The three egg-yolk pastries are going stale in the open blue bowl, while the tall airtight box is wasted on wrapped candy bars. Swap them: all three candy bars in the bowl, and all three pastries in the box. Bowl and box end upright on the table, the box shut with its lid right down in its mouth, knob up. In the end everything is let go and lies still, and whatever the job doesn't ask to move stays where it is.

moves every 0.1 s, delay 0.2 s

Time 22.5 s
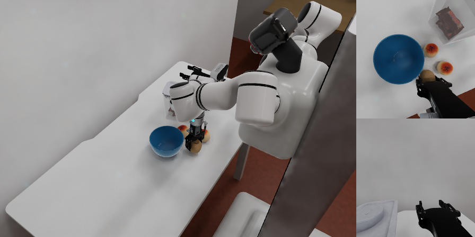C544 R508715555418503557557494582062e592664494 L518746458500600501579500561051e504639411

L500504500
L500502499
hold
hold
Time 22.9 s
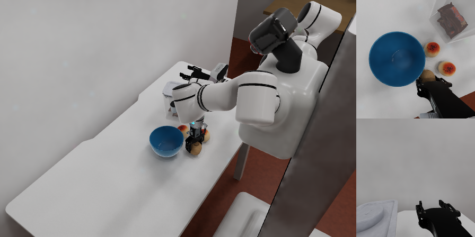C544 R508715555418503557557494582062e593664495 L518748458500600501579500561051e506640411

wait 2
R500498499499500499500 L500500500499500500514
R500497497499500498500 L500500500499500500512
R502491499497500496500 L501498501500500500508
R502489497496500493500 L500496500
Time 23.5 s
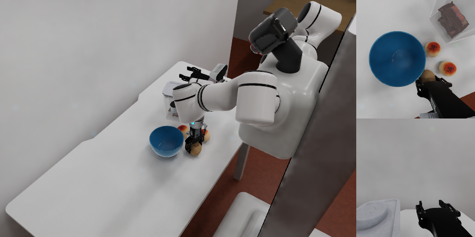C544 R507714553417505556556494583062e595661501 L518748458500600500579500561060e506640411

R501485493493498489500 L499489500
R502485491492498485500 L497483499
R500482486489497480500 L497472501e485480502
R498481482486497476500 L496464500e482475502
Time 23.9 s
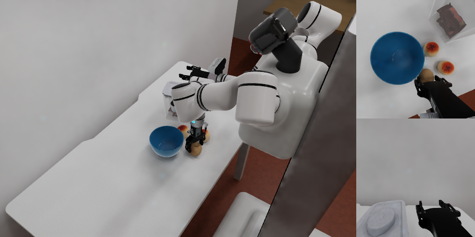C544 R507711548419523553552491585062e601648518 L519745458500600500579500561062e503637411

R497479480485496475500 L488454495500499500500
R496481479486496475500 L483448489
R494480479486496475500 L471453480500497501500
R492480478486495475500 L464461473500497501500
